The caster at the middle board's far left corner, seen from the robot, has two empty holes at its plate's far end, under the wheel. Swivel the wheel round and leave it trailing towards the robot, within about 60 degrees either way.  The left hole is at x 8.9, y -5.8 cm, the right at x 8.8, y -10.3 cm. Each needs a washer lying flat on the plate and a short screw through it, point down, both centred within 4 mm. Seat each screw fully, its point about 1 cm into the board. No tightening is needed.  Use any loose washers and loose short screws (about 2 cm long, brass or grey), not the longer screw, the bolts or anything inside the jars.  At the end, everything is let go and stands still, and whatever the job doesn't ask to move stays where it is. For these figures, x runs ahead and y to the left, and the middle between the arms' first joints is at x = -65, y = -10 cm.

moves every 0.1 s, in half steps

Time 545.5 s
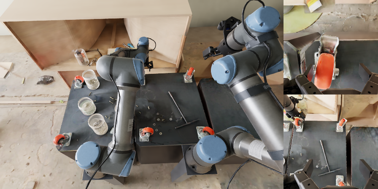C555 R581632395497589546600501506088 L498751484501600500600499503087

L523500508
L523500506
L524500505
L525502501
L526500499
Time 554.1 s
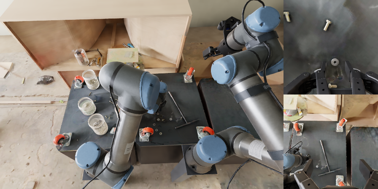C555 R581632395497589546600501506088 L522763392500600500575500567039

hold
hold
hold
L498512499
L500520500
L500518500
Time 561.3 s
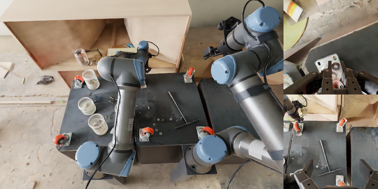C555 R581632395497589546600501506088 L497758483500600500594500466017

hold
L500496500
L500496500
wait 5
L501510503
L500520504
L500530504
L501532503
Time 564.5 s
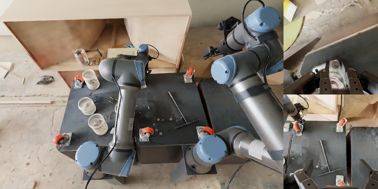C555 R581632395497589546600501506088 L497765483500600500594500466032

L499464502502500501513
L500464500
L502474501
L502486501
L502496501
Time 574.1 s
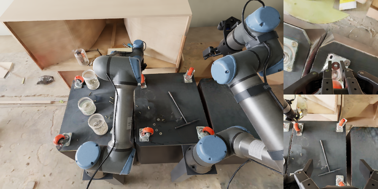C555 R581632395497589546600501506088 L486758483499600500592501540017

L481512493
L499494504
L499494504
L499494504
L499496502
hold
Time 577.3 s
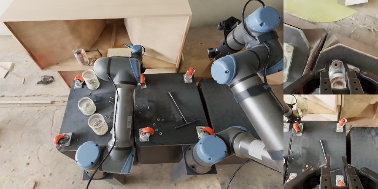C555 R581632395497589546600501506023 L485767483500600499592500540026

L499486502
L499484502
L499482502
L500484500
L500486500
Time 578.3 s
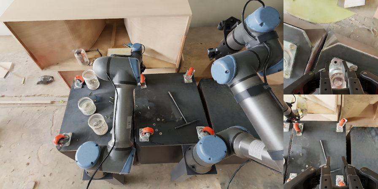C555 R581632395497589546600501506023 L485763483500600500592500540026

L500490500
L500490500
L500490500
L500490500
L500488500
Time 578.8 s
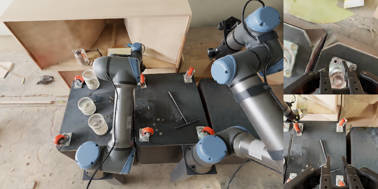C555 R581632395497589546600501506023 L485762483500600500592500540026

L500488500
L500488500
L500490500
L500492500
L500494500
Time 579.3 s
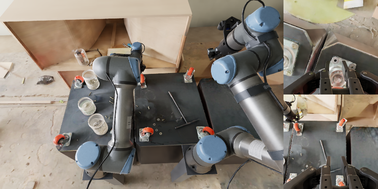C555 R581632395497589546600501506023 L485761483500600500592500540026

L500494500
hold
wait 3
R493508508
R471534532496500500500
R442574566489498502500
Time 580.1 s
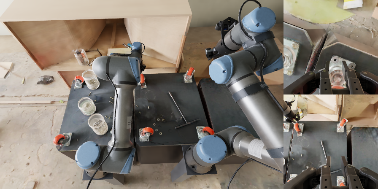C555 R578636398496589545600501506023 L485760483500600500592500540026

R409620592484496503500
R384662600480496503500
R365702595476496502500
R356736579472496500500
R354760551472496500500
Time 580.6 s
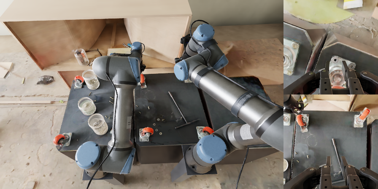C555 R551677418494596529600504509023 L485760483500600500592500540026

R362776515471498498500
R381776482472498496500
R404766454472498494500
R429742433475498493500
R452710423477500494500
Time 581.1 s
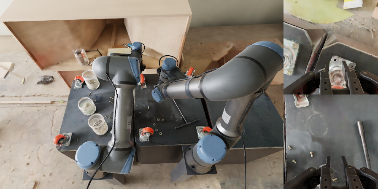C555 R528735412497600508600502509023 L485760483500600500592500540026

R471670423481500493500
R484626434487500495500
R493576455493500495500
R498534478
R500508494
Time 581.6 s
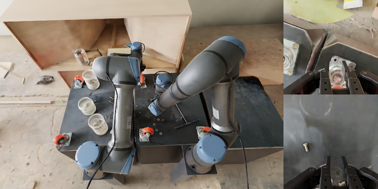C555 R524756401500600500600500509023 L485760483500600500592500540026

hold
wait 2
R463514501498492499500
R391540500498476499500
R358552497500468500500
R402536494500478500500
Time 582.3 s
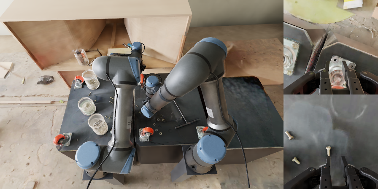C555 R508763401500600500598500522023 L485760483500600500592500540026

R470510495500492500500
hold
hold
hold
R499508502
R499518502
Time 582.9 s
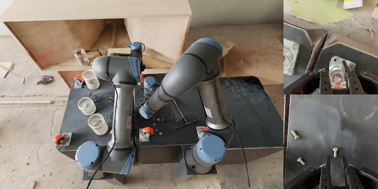C555 R506764400501600500597500524023 L485760483500600500592500540026

R499518502
R500516500
R500516500
R500514500
R500510500
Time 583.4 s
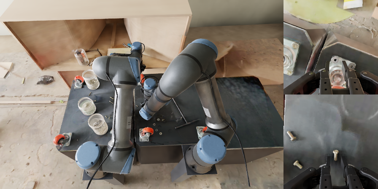C555 R506767400500600500597500524023 L485760483500600500592500540026

R499508502
R499508502
R499506502
hold
hold
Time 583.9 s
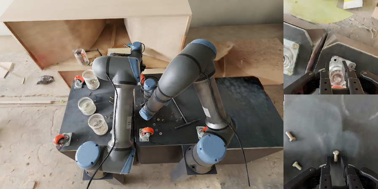C555 R506768401501600500597500524023 L485760483500600500592500540026

R500502500500500500478
R500502500500500500478
R500502500500500500478
R500500500500500500495
hold
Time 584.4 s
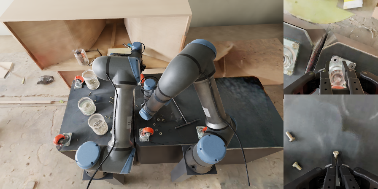C555 R506769401501600500597500524005 L485760483500600500592500540026

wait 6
R500494500
R500488500
R500478500
R499474502
R500470500
R500470500
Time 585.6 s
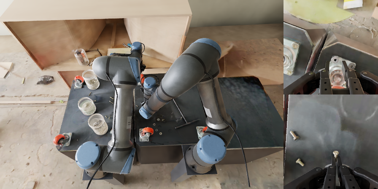C555 R506764401501600500597499524005 L485760483500600500592500540026

R500478500
R500490500
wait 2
R499496504501500503496
R496490516503496510496
R493480536505488517496
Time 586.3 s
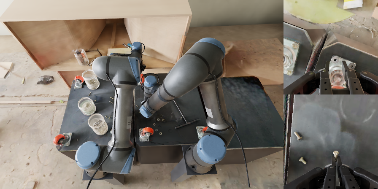C555 R506761402497600501597502525005 L485760483500600500592500540026

R494468557509482522496
R495456577513476528496
R498442591520472533496
R507432603526468533496
R515420610535466532496
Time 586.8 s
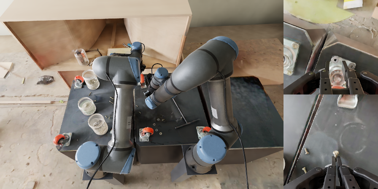C555 R506750420474596511587518546005 L485760483500600500592500540026

R526412614540466530496
R537404609545466527496
R545402604547468524496
R549404593547470517496
R549412580545474512496
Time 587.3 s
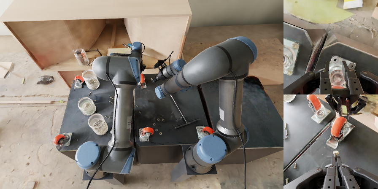C555 R515729443452581532569512572005 L485760483500600500592500540026

R547422564540480506496
R538440546532486505496
R526460529520492503496
R512482515508496501496
R502494505
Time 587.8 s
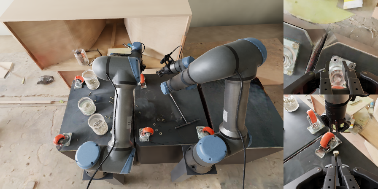C555 R522719451446573542562500578005 L485760483500600500592500540026

hold
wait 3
L508498501499504497500
L524490505496514494500
L549476507490528486500
L573464505487542478500
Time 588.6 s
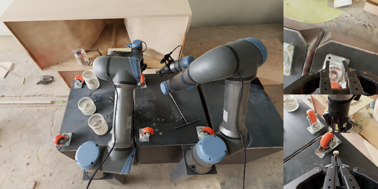C555 R522719451447573542562500579005 L490757484505600496595496530026

L591450502483554470500
L601436497483560466500
L605424494484560462500
L603420487489558462500
L595420484490552462500
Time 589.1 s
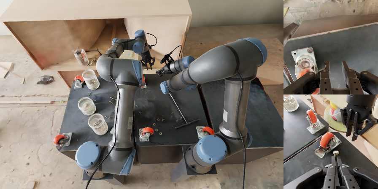C555 R521719451447573542562500579005 L512741483526594478595471488026

L583426482493544466500
L566438484495534473500
L541462487498522482500
L520486492499510491500
L506502496
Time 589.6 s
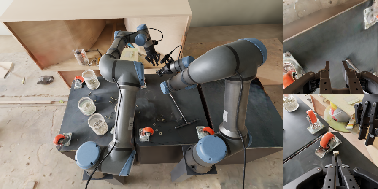C555 R521719451447573542562500579005 L522730480536588469585455471026

L503506499
hold
hold
hold
hold
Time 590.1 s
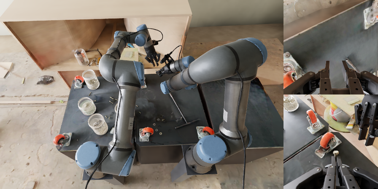C555 R521719451447573542562500579005 L523730481536588470585455471026

hold
hold
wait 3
L498492489499504497500
L492470465500512489500
L481440429500522477500
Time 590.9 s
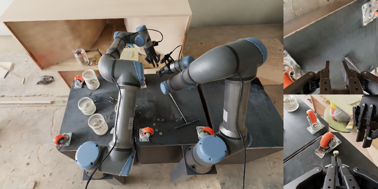C555 R521719451447573542562500579005 L522728476538586467581452468026

L474416403502530467500
L474412390503530463500
L480422397505526468500
L486444427506516477500
L493472466504508489500
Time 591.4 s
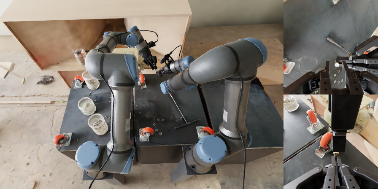C555 R521719451447573542562500579004 L518713456550577460561436453026

L496490494
L497496503
L497496503
L499496504
hold
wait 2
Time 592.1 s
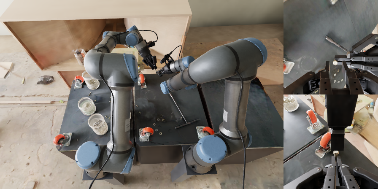C555 R521719451447573542562500579004 L518712455551577461560436452026

hold
L501502498500500500492
L501504496500500500492
L504506495500500500493
L504506495
L506504496
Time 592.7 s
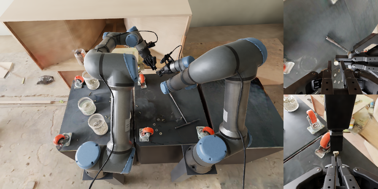C555 R521719451447573542562500579004 L518714455551577461560436453018

L506504496
L508502496
L506504496
L506504496
L506504496
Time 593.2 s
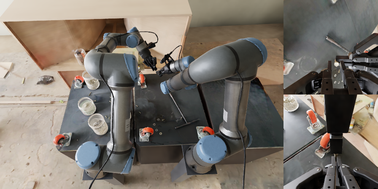C555 R521719451447573542562500579004 L518715455551577461560436453018

L506502496
L506504496
L506504496
L505502498
L506502496
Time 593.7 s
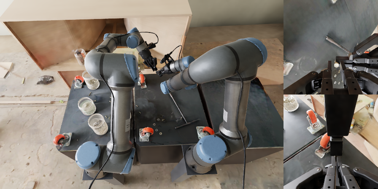C555 R521719451447573542562500579004 L519715454551577461560436452018

L505502498
L506502496
L505502498
L503502497500500500481
L503500499500500500481
L503500499500500500482
L500500500500500500491
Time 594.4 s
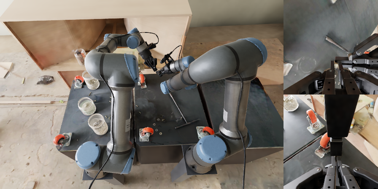C555 R522719451447573542562500578005 L519715454551577461560436453008

L500500500500500500491
L500500500500500500491
L500500500
hold
L500500500
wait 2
L500502500
L500502500
L500502500
R500500500500500500514 L502500501
R500500500500500500513 L500500500
R500500500500500500513 L500502500
L500502500
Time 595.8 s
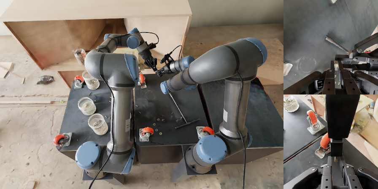C555 R521719451446573542562500579018 L519715454551577461560436452008

R505500498
R506496496
R511488493
R512486490
R517482487
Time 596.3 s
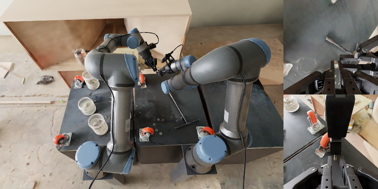C555 R523717450446573542562500579018 L519716454551577461560436452008

R516482487
R512488491
R506496496
R503504499
R501504498
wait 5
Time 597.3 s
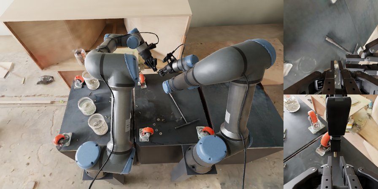C555 R525715449447573542562500579018 L519716454551577461560436453008

hold
L504534529504498512491
L514596584512492536491
L519620609518490545491
L515578574512492530491
L504524523504498508491
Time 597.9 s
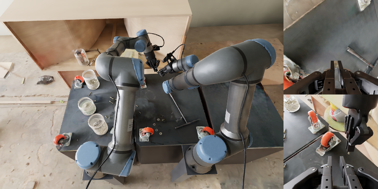C555 R525715449447573542562500579018 L522732468535588469574453452008

hold
hold
hold
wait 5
L494510504503498503491
L476534514508494514491
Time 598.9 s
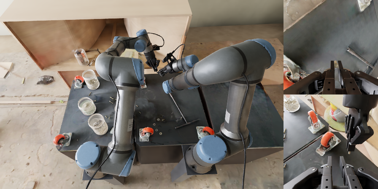C555 R525715449447573542562500579018 L521733469535589470575454452008

L451568529514490526491
L429592542521484535491
L416604548525480541491
L412598549528476540491
L415582545529476538491
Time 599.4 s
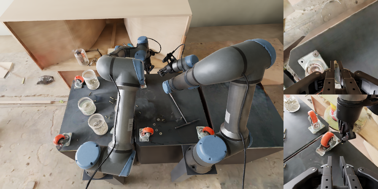C555 R525715449447573542562500579018 L504752479511599490590486458008

L431562536523478530491
L453538523516484521491
L482518508507494509491
L496506499
L504502495
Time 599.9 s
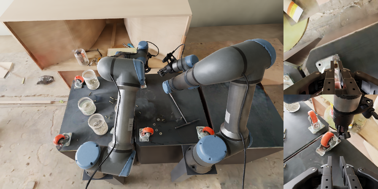C555 R525715449447573542562500579018 L496759483500600500594500465008

L503498497
L503498497
hold
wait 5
L500508500
L502514501
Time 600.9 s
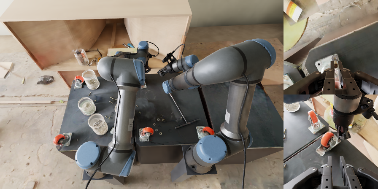C555 R525715449447573542562500579018 L496759483500600500594500465008

L502514501
L501518498
L500514500
L500514500
L500512500
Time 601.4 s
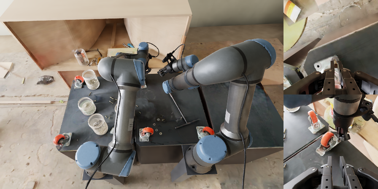C555 R525715449447573542562500579018 L497761483500600500594500465008

L500512500
L500512500
L500510500
L500510500
L500510500
